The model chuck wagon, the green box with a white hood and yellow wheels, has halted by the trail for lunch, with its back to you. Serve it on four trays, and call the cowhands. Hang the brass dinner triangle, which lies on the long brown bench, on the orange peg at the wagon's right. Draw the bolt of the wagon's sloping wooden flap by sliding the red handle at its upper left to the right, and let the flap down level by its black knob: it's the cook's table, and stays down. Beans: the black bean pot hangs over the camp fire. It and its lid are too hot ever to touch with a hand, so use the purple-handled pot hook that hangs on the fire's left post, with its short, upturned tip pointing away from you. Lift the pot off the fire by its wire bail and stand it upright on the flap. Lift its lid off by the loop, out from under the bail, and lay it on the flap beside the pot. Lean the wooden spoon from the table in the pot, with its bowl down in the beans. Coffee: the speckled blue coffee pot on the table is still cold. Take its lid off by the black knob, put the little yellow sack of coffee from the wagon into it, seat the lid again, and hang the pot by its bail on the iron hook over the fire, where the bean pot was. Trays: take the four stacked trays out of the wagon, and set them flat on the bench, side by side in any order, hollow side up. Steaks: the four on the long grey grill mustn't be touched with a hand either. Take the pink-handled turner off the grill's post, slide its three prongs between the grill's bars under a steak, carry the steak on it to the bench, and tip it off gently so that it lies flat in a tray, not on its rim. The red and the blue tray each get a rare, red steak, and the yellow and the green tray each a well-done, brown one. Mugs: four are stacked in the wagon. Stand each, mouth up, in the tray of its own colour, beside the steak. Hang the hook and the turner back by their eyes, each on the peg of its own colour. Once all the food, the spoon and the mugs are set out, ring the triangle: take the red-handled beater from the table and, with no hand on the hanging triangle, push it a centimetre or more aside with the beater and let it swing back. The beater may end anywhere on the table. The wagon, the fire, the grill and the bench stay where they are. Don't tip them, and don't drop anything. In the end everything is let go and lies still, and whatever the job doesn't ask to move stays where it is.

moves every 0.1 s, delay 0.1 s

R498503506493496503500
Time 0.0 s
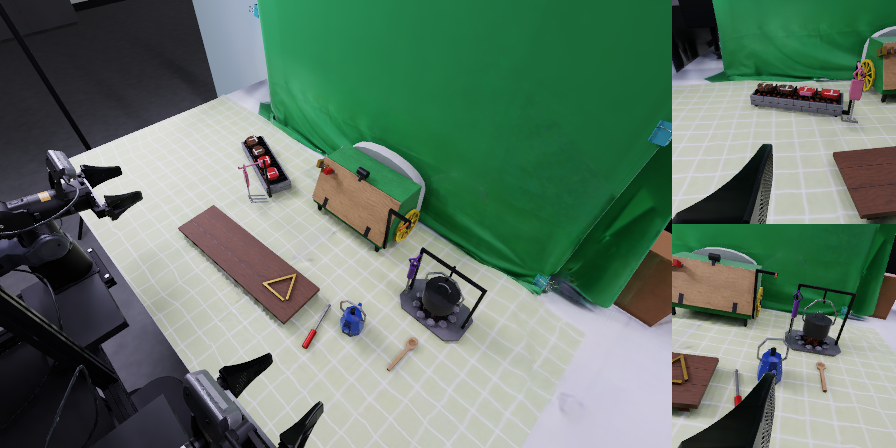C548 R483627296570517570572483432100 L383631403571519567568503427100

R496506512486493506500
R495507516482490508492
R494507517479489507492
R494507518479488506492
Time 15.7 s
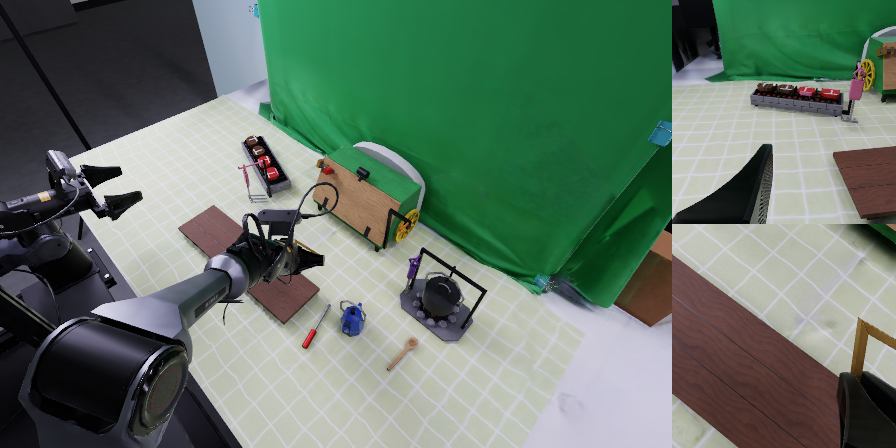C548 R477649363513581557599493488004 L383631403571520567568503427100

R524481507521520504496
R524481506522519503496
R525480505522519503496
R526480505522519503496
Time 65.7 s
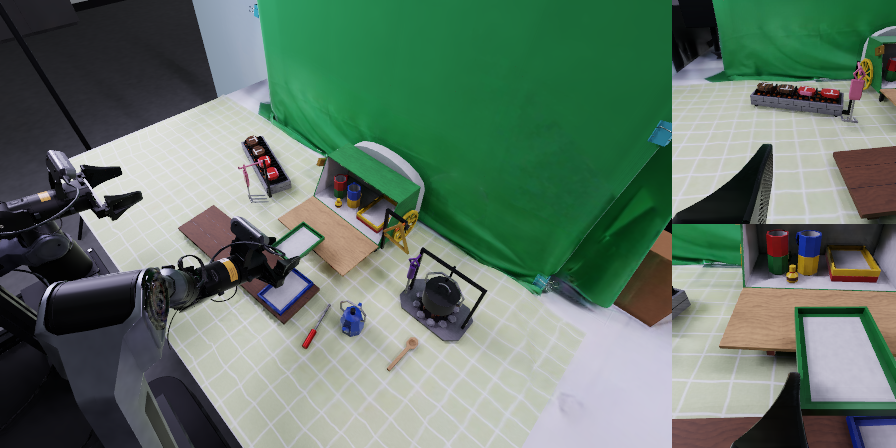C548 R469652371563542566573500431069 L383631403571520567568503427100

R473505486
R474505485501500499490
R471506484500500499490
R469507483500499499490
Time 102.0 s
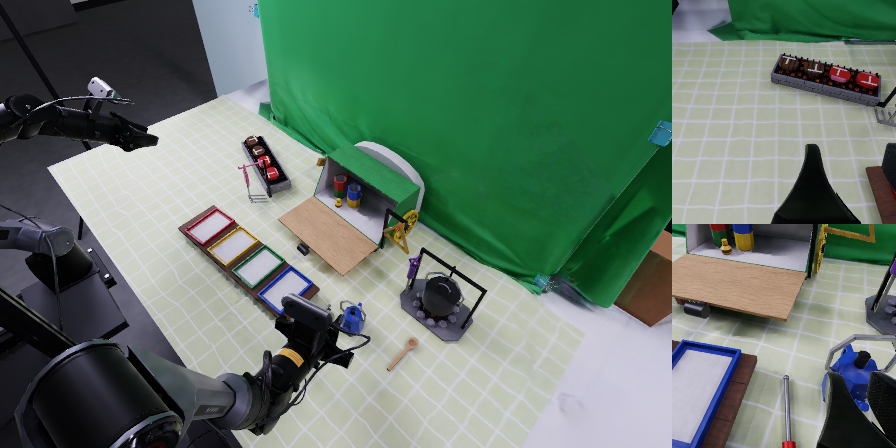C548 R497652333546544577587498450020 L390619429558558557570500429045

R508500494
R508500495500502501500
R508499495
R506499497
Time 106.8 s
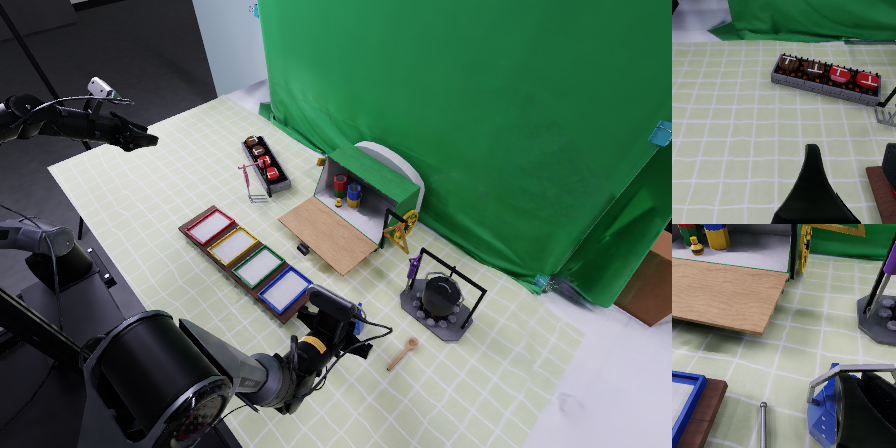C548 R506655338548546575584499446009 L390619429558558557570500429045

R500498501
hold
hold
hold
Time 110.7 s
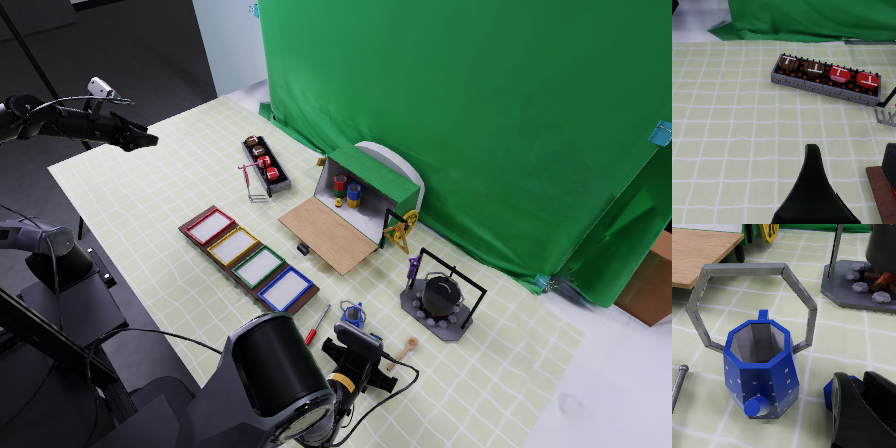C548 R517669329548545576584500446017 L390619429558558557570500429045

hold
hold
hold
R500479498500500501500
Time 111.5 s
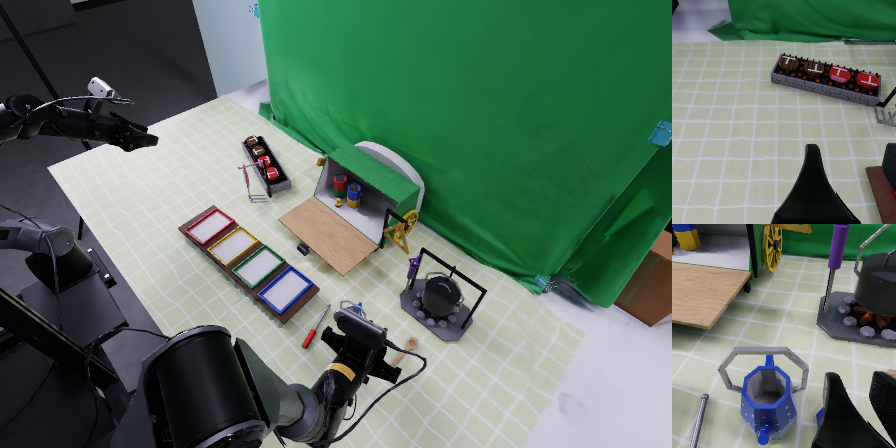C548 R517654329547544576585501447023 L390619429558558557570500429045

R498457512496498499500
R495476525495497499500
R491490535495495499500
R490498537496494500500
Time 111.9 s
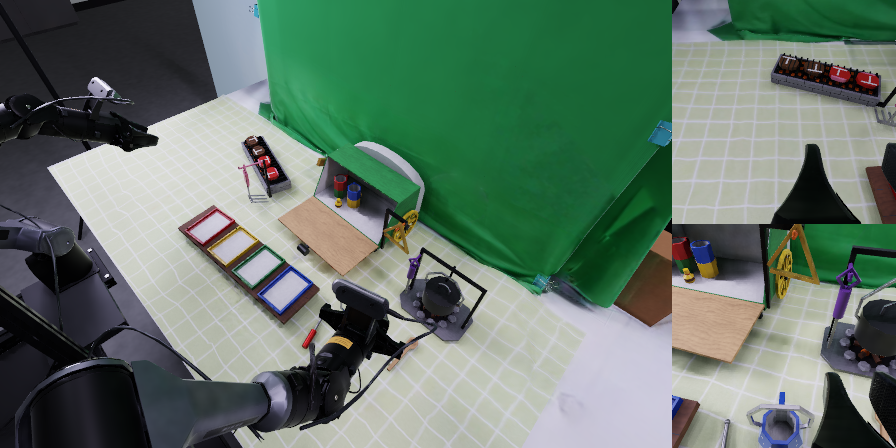C548 R516641334544546577587498451023 L390619429558558557570500429045

R491502538497495500500
R491504540496496500500
R491505541496496500500
R495503527497498500500
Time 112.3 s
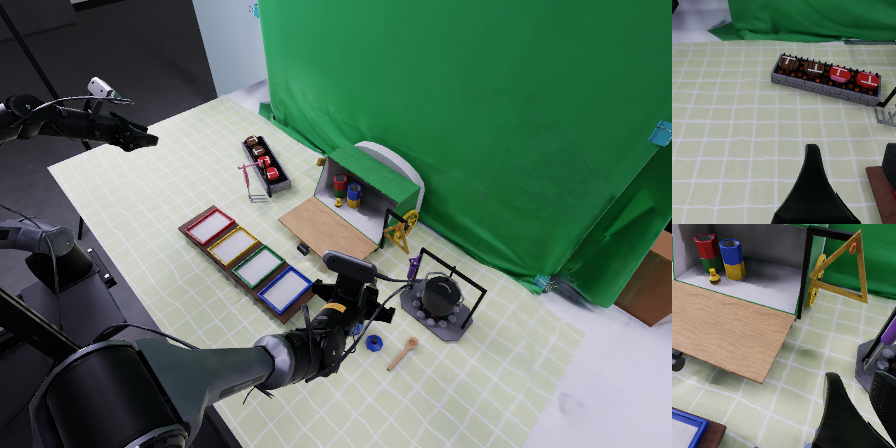C548 R512642347539549578590496457023 L390619429558558557570500429045

R495504527497498500500
R493505532497498500500
R491505540497497500500
R494503528
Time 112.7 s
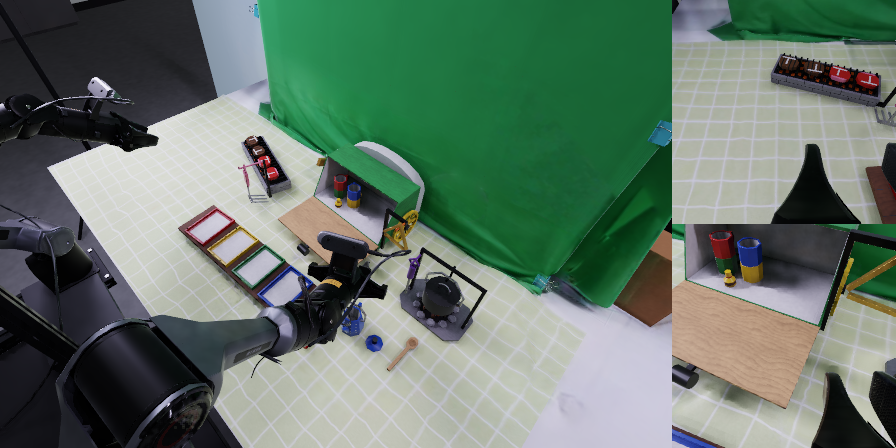C548 R509643358536552577592494461023 L390619429558558557570500429045

R495503528
R493504532498499500500
R491504540498498501500
R493503528
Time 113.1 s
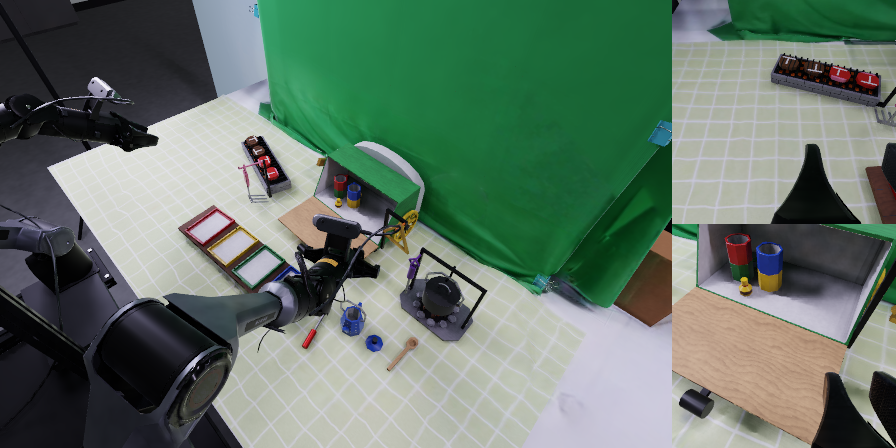C548 R506644369534553577593494463023 L390619429558558557570500429045

R494503528498499501500
R492504533498499501500
R491505540498499502500
R493503528
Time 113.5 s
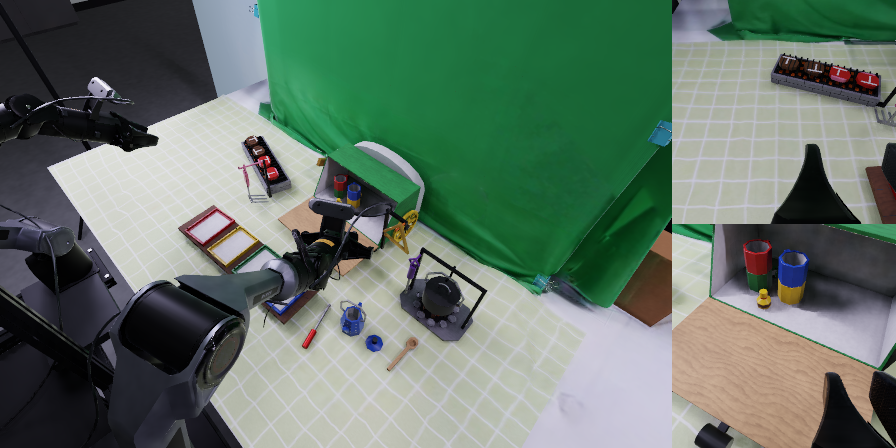C548 R504646380532555577594494465023 L390619429558558557570500429045

R493503528
R492503533500499502500
R491503537
R492503528
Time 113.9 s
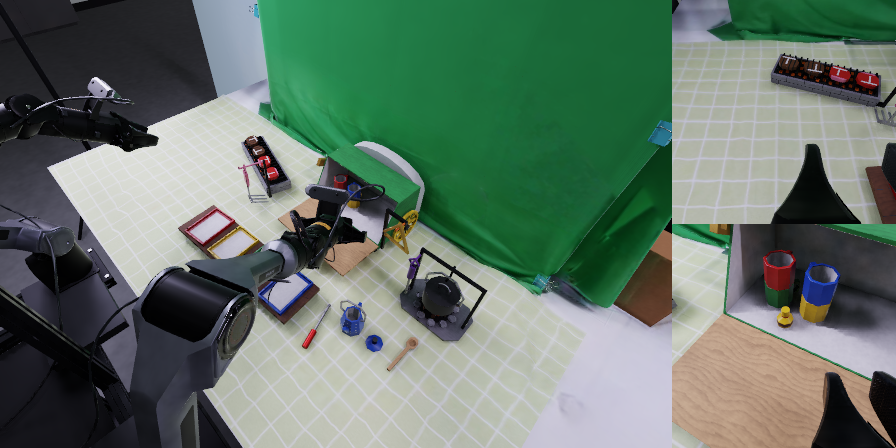C548 R500648392530556577594495467023 L390619429558558557570500429045

R494503523500499502500
R495502521
R496501520500499502500
R495501518
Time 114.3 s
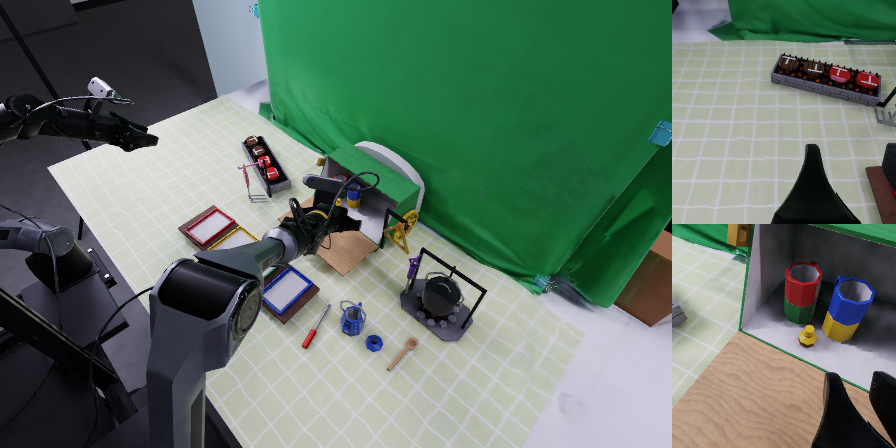C548 R499649398528557577595497468023 L390619429558558557570500429045

R496500515500500502500
R497500512
R498500511
R498500510501501502500
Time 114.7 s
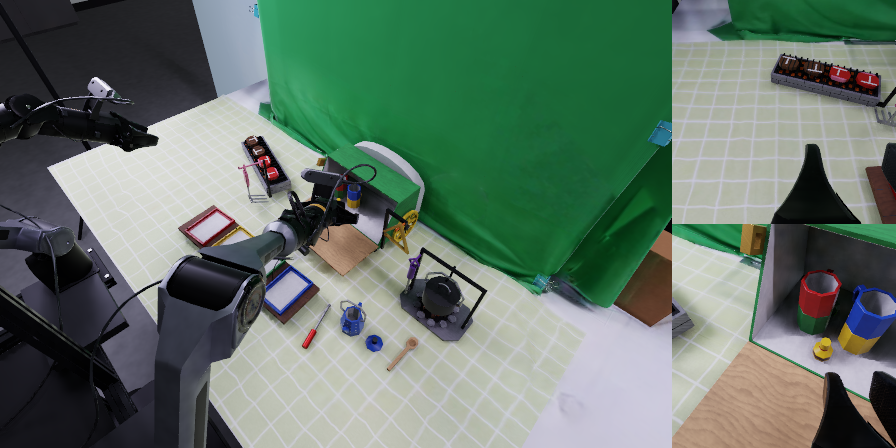C548 R497649403527557577595498469023 L390619429558558557570500429045

R498500510
R498500510
R499499507
R499498504
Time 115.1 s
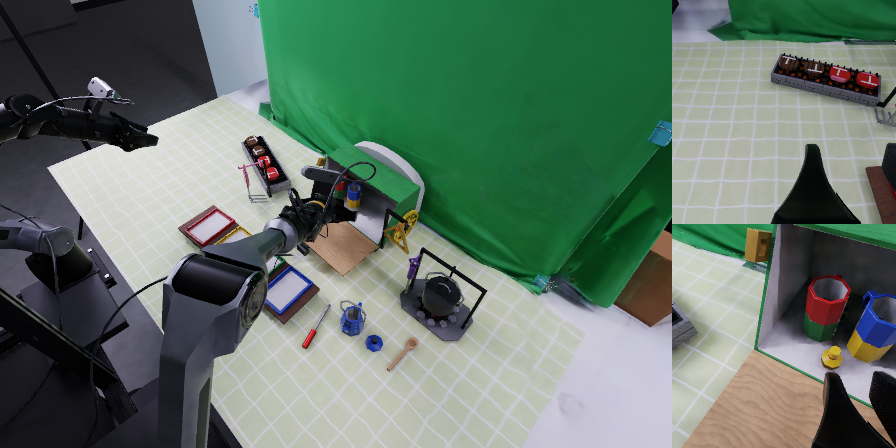C548 R497650406526557578595499469023 L390619429558558557570500429045

R500498502
R500498502
R500498502
R500498502
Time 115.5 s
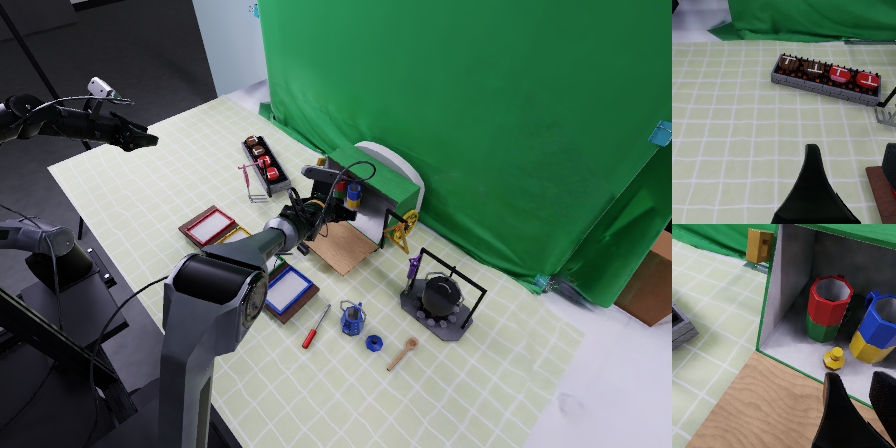C548 R496650406526558578595500469023 L390619429558558557570500429045

R500499502
hold
hold
hold
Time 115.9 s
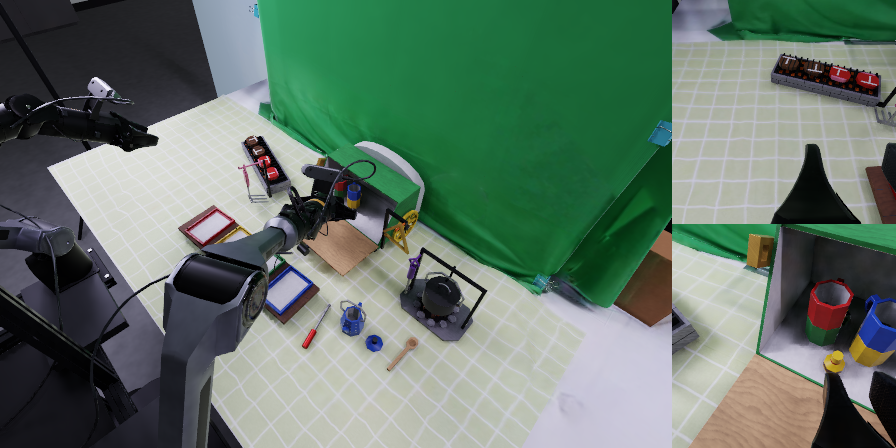C548 R496650406526557578595500469023 L390619429558558557570500429045

hold
hold
R503504507
R506507513
R507509514
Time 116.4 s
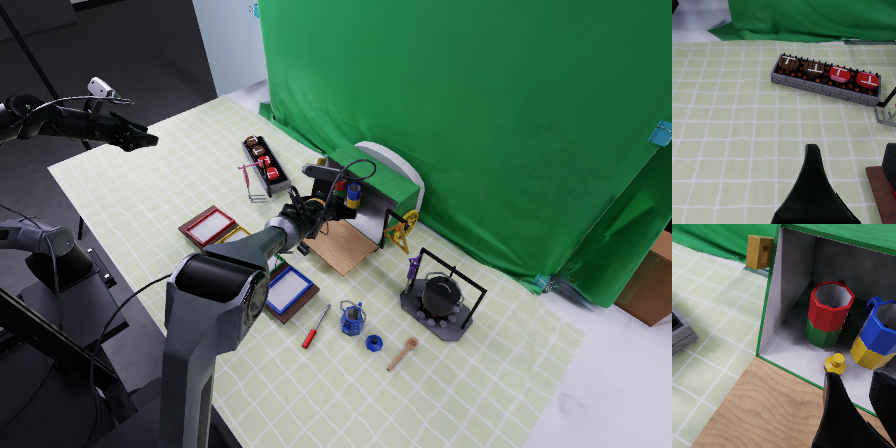C548 R497650408526557578595500469023 L390619429558558557570500429045

R506509512
R506508509
R505506508
R505504507
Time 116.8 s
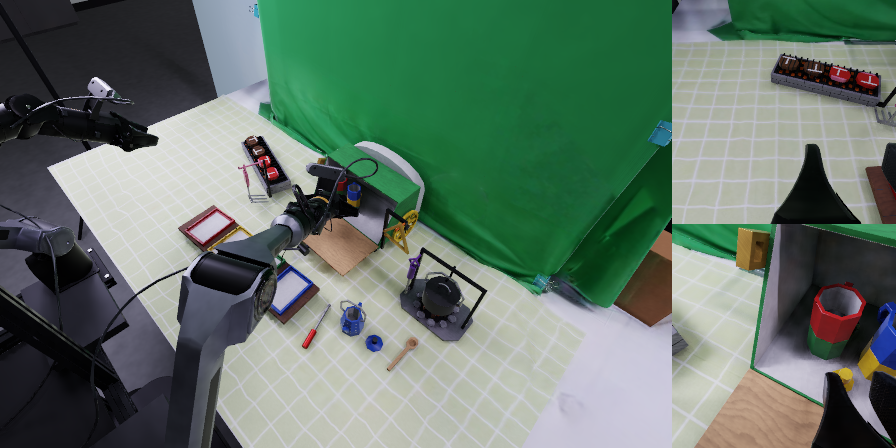C548 R499653412526557578595500468023 L390619429558558557570500429045

R504503504
R504503504
R503504504
R503506505
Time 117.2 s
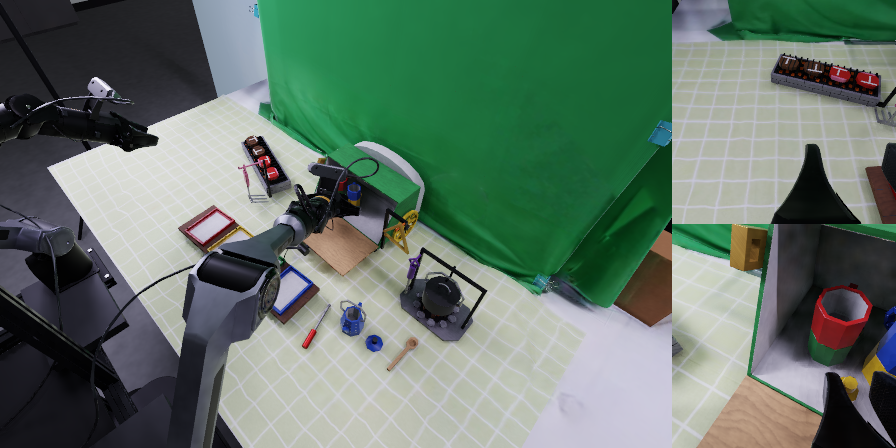C548 R499655414526557578595500468023 L390619429558558557570500429045

R503504503
R502502501
hold
R502499499
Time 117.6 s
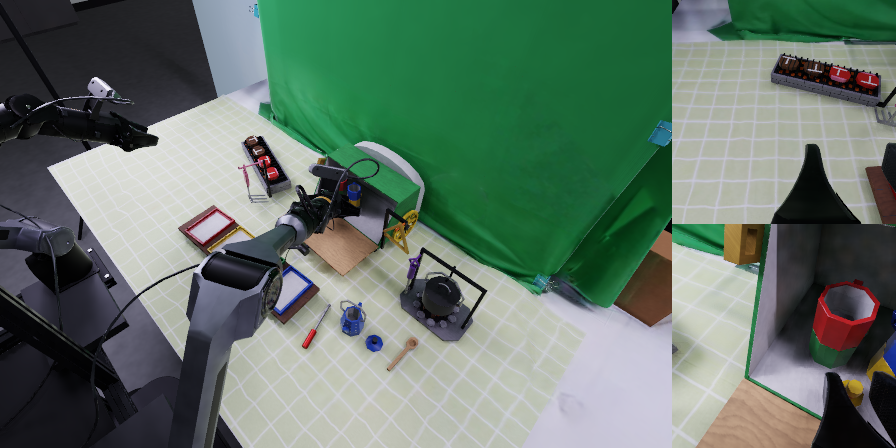C548 R500656415526558577595499468023 L390619429558558557570500429045

R502499500500500500491
R502499500500500500491
R501499500500500500495
hold
hold
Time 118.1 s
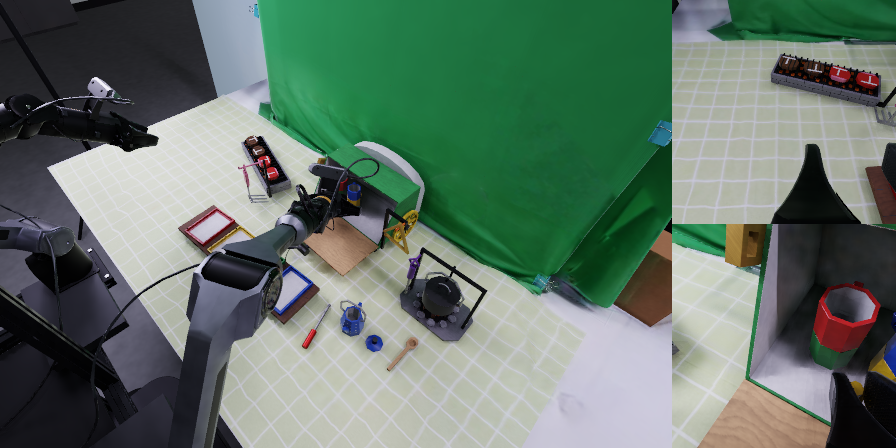C548 R500656415526558578595500468015 L390619429558558557570500429045

hold
R500500499500500500485
R500500499500500500485
R500500500500500500493
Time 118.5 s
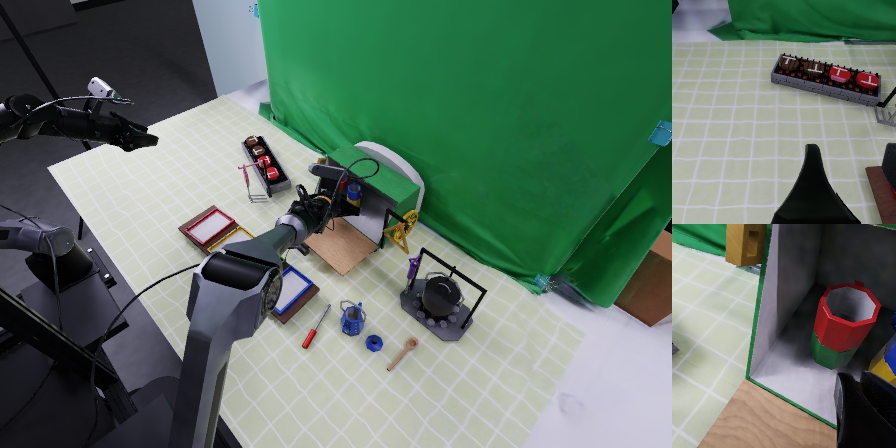C548 R500656415526558577595499469008 L390619429558558557570500429045

R500500500500500500493
R500500499500500500493
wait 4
R498486491
R495471483
R493466473
R493467467
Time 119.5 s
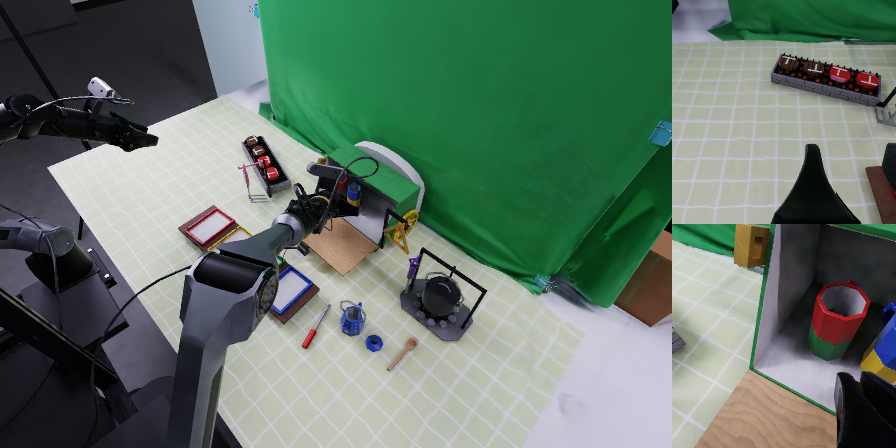C548 R498652411526558577595499469008 L390619429558558557570500429045

R494473463
R498483474
R502488472502502498492
R505492467503502498492
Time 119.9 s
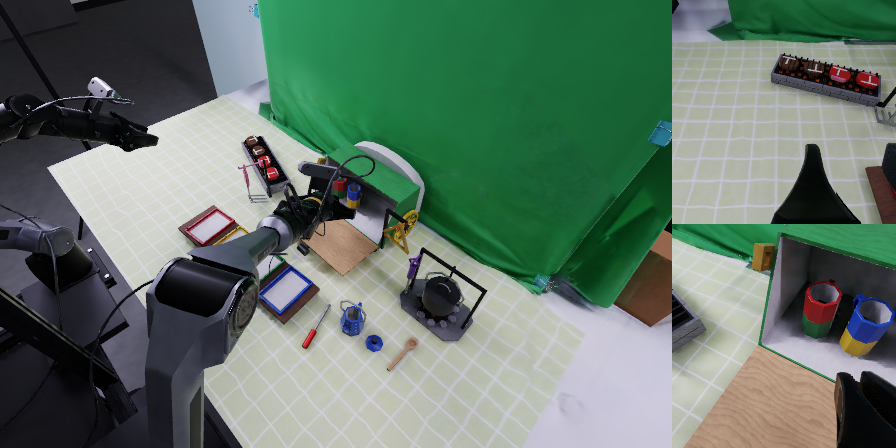C548 R495644401526559577595499469008 L390619429558558557570500429045

R506493460503503497492
R506492470503502497492
R506492470504502497492
R506493466504502498492
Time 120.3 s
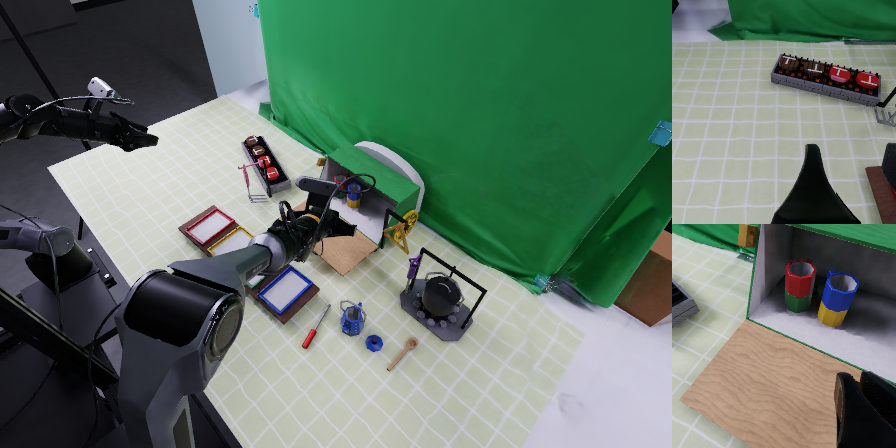C548 R496643389529557577594497467008 L390619429558558557570500429045

R506494460504502498492
R506494469504502498492
R505494469505502498492
R505495465505502498492
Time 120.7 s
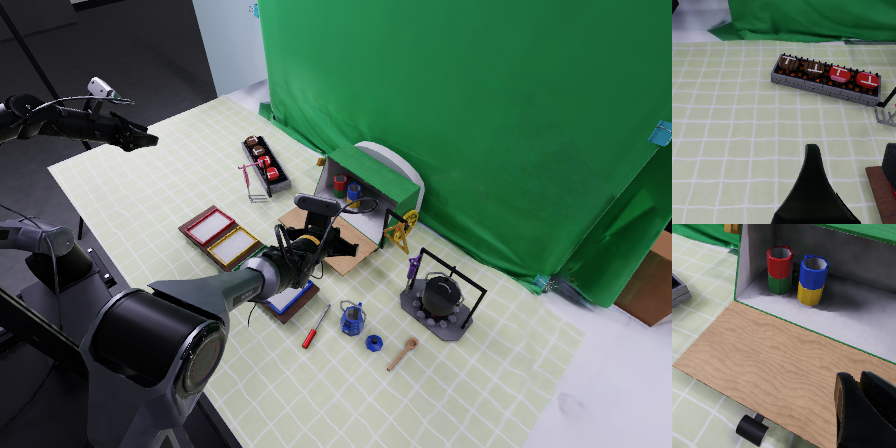C548 R497643376532555577593496465008 L390619429558558557570500429045

R506495460505503498492
R505495469505502498492
R504495469505503498492
R504495465506503498492
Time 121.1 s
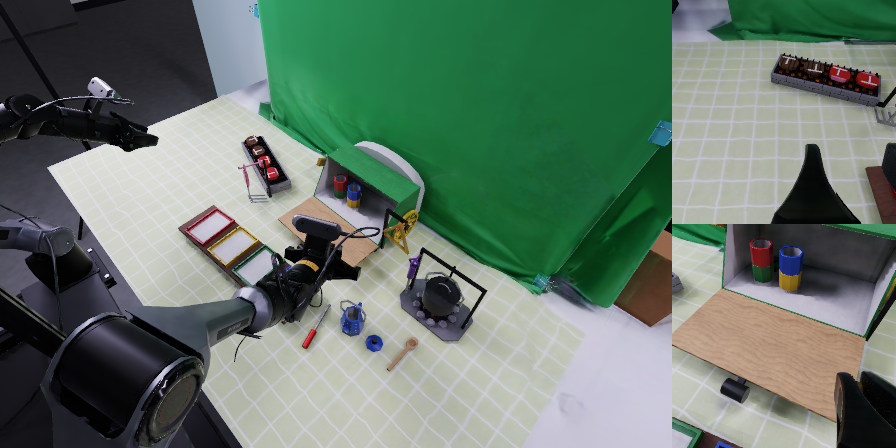C548 R498642364535551578592496462008 L390619429558558557570500429045

R505495460506504498492
R505495469505503499492
R504495469506504499492
R504495466506504499492
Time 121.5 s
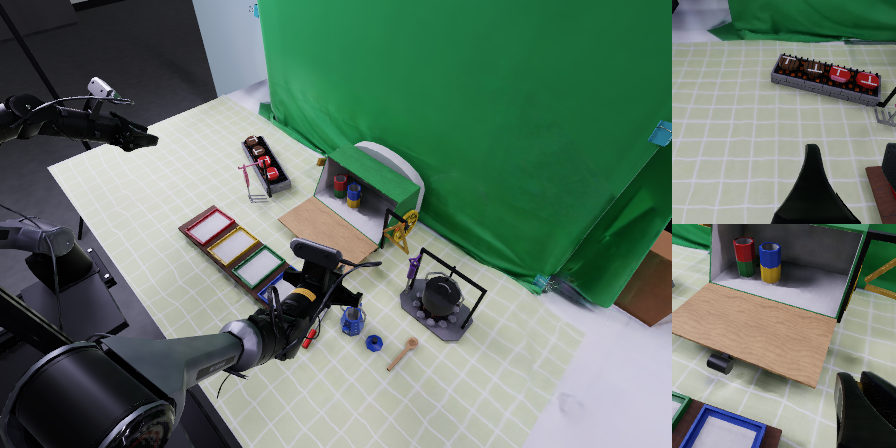C548 R499641352539547579590496458008 L390619429558558557570500429045

R504496460507505499492
R503496469506504499492
R502500470506505499492
R502502470506505499492
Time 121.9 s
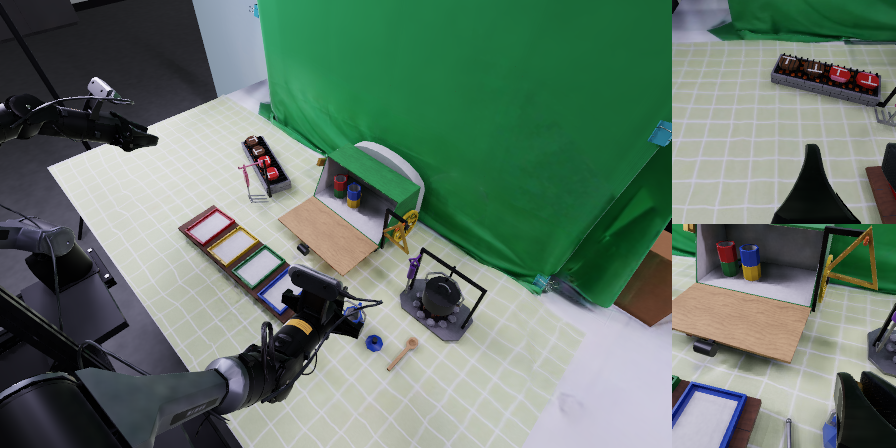C548 R500641340544543579588497452008 L390619429558558557570500429045

R503503470506506499492
R502501479505504500492
R501505489503502499492
R500509496
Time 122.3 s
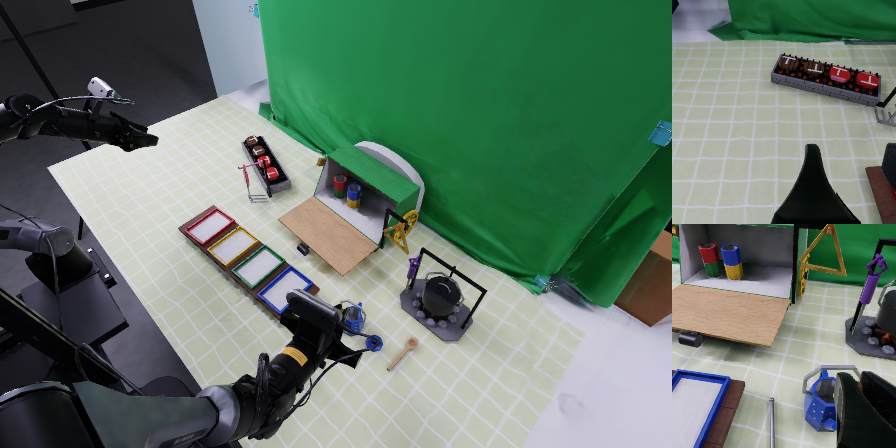C548 R501643331549539578585500447008 L390619429558558557570500429045

R500513498
R501513498
R501512498
R501510498
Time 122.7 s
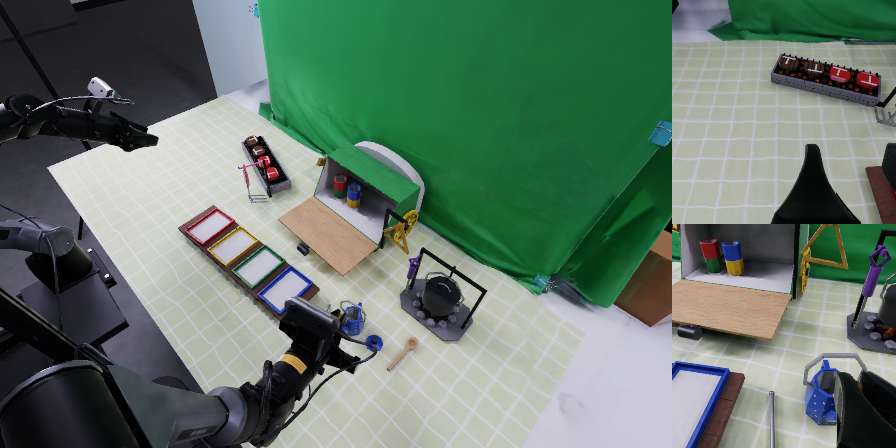C548 R500646330549538579585499447008 L390619429558558557570500429045

R501510498
R501510498
R501509498
R501506498
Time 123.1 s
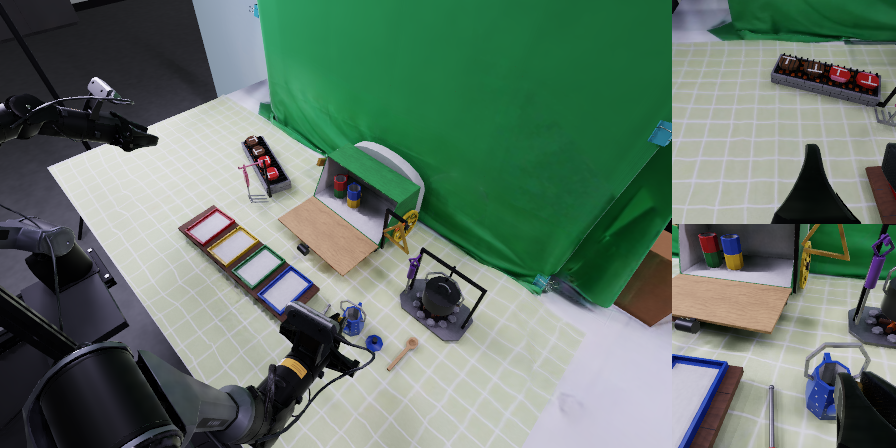C548 R500649330549537579585499447008 L390619429558558557570500429045

R502504499
R502503499
R501502499
R501502499
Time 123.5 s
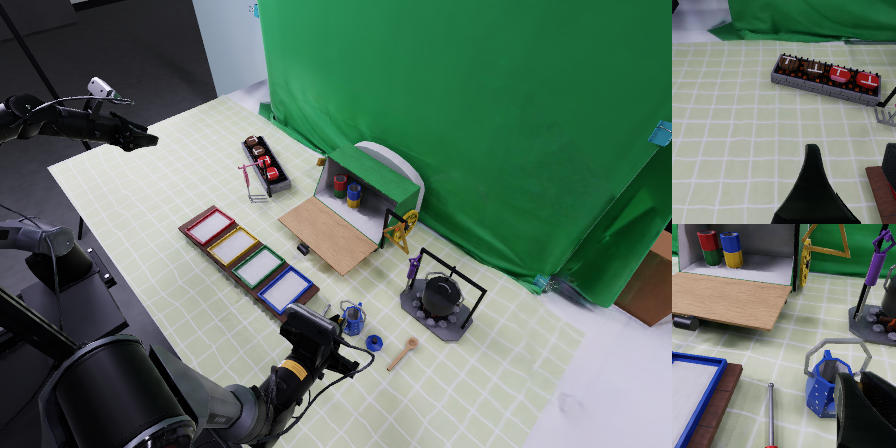C548 R500650330549537579585499447008 L390619429558558557570500429045

R501502499
R501502499
hold
hold
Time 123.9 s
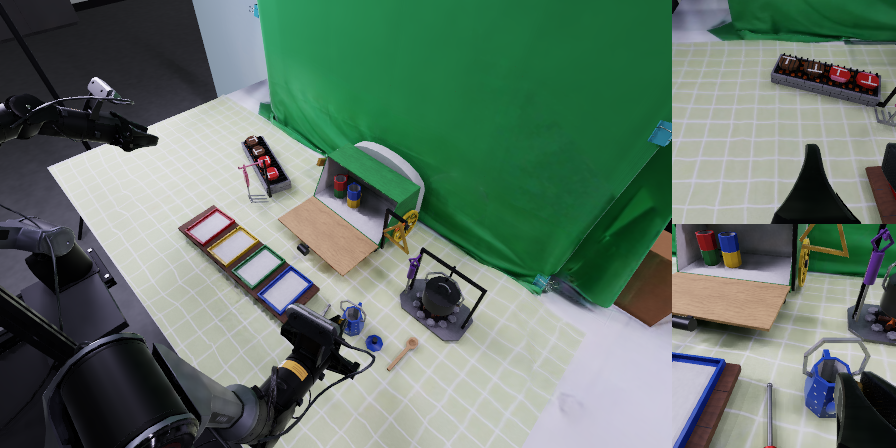C548 R500650329550537578585500447008 L390619429558558557570500429045

hold
hold
R503503507
R507506514
R510505519
